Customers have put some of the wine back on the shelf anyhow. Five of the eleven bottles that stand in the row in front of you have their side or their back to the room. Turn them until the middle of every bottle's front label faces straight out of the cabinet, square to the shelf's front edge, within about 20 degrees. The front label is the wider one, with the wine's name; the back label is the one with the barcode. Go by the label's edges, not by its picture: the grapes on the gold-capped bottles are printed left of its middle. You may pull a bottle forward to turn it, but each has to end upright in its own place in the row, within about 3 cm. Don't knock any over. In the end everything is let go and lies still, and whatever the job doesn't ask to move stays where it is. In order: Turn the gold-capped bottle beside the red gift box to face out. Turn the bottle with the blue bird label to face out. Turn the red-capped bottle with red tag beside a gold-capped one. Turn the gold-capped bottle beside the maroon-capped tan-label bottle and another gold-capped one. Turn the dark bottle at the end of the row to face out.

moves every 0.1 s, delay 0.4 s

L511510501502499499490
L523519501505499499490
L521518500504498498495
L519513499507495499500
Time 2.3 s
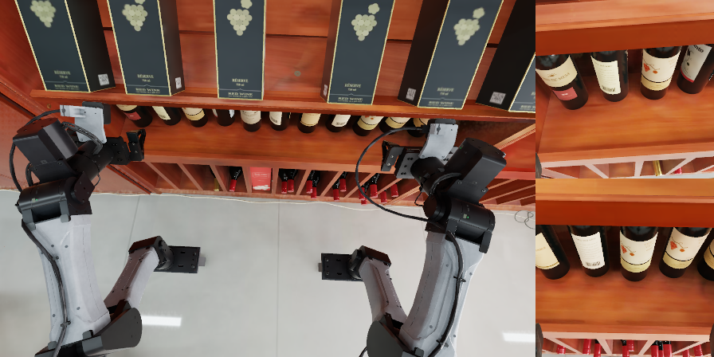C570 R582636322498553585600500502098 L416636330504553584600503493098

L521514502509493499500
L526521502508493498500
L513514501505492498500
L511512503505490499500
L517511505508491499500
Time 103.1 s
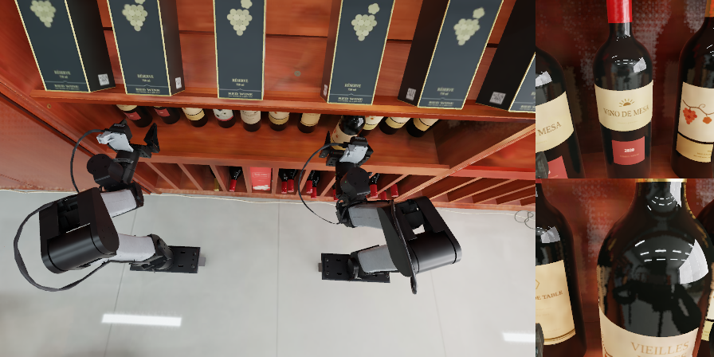C570 R559672349508498600600498491098 L407667355513499599599503487091

R510502495498531500500
R509501497499530500500
R509502498499529500500
R515502504498525499500
R520502506498520499500
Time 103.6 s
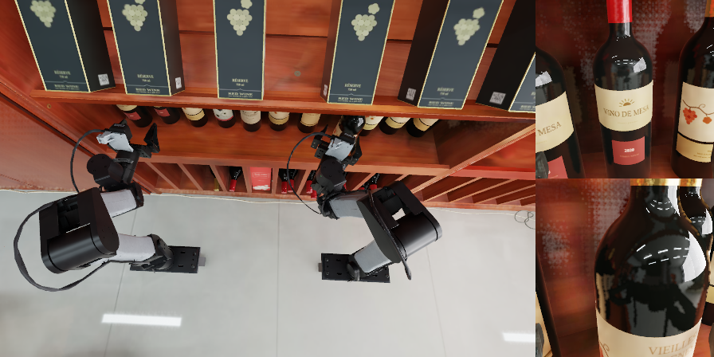C570 R557671351541498591591498459098 L407667355513499599599503487091

R521501508498516499500
R521502508498513499500
R518502507499511499500
R515502505499508499500
R514502504498507499500
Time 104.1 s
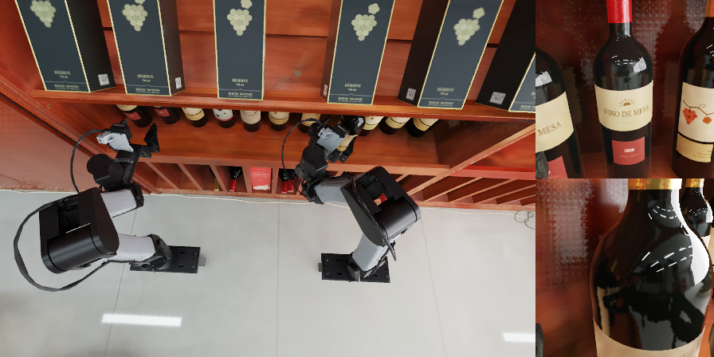C570 R558671355564498577577499436098 L407667355513499599599503487091

R514501504498506499500
R513501504499506499500
R513502504499505499500
R511503502499505499500
R509501501499504499500
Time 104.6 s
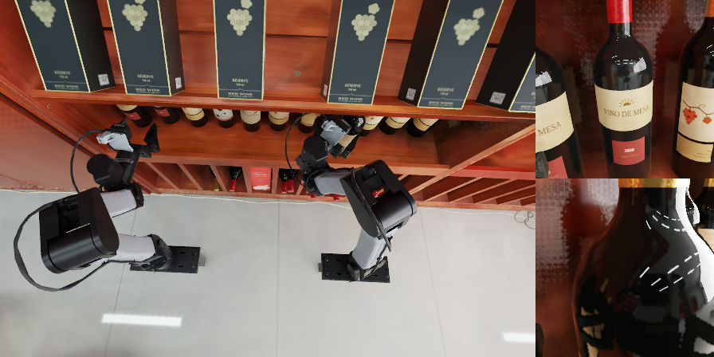C570 R563671359571498571571498429098 L407667355513499599599503487091

R507501500499503499500
R507500499499503499500
R507500499499503499500
R507500499499503499500
R506500499
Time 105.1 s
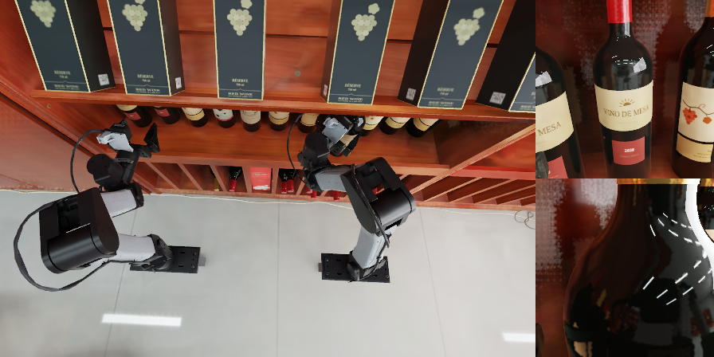C570 R564671361572498569569498428098 L407667355513499599599503487091

R504501499
R502501499
hold
hold
hold
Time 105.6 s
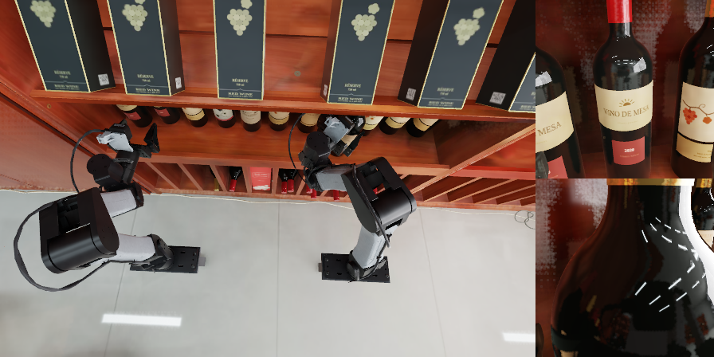C570 R566671360574498568567497426098 L407667355513499599599503487091

R500500500500500500460
R500500500500500500460
R499500500500499500473
R498500501500498500480
R498500501500498500480
